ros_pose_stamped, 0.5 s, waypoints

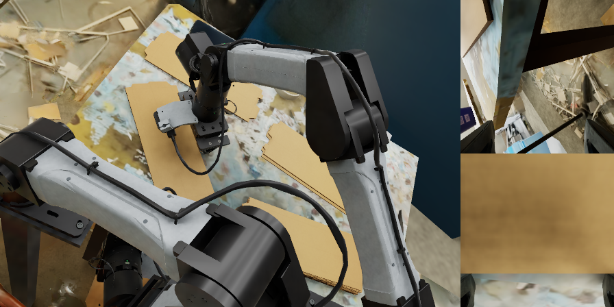R 334 69 14, 13 -14 -98, 76 65 0, 94. L 70 126 1, 78 28 -56, -53 -18 -83, 64. Camera -211 135 726, 59 -16 -79, 28 -88 39
right_pose: {position: {x: 0.3343, y: 0.0694, z: 0.0139}, orientation: {x: 0.418, y: 0.903, z: -0.039, w: 0.087}}
right_gripper: {position: 0.0936}
left_pose: {position: {x: 0.0704, y: 0.1264, z: 0.0010}, orientation: {x: -0.721, y: 0.511, z: -0.267, w: 0.384}}
left_gripper: {position: 0.0644}

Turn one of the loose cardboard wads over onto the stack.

right_pose: {position: {x: 0.2995, y: 0.1041, z: 0.0110}, orientation: {x: 0.429, y: 0.900, z: -0.038, w: 0.071}}
right_gripper: {position: 0.0935}
left_pose: {position: {x: 0.0708, y: 0.1264, z: 0.0018}, orientation: {x: -0.722, y: 0.510, z: -0.265, w: 0.385}}
left_gripper: {position: 0.0641}
